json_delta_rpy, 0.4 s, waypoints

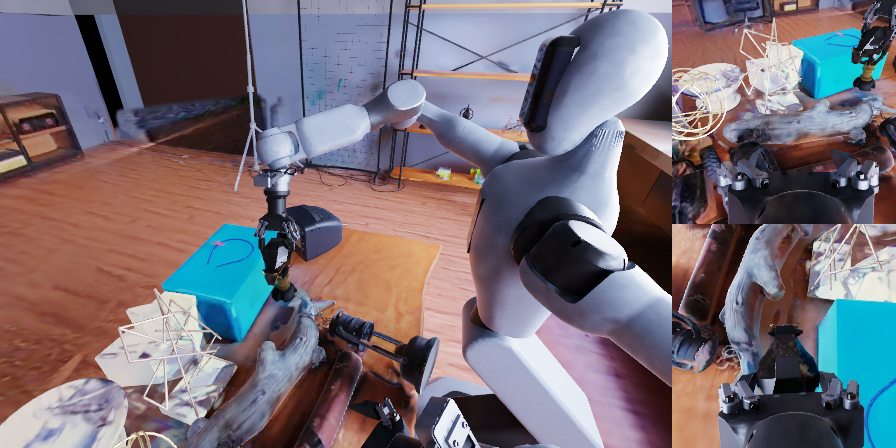R 587 66 220, -6 30 -95, 99 15 -2, 75. L 294 451 252, 75 -29 -59, -37 -93 0, 90. Camera 218 680 754, 26 -81 -52, -95 -31 1

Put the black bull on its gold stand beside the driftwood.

{"right": {"position": {"x": 13.5, "y": 35.7, "z": -23.4}, "rotation": {"roll": 2.2, "pitch": -0.7, "yaw": -3.0}, "grip": 0.37}}
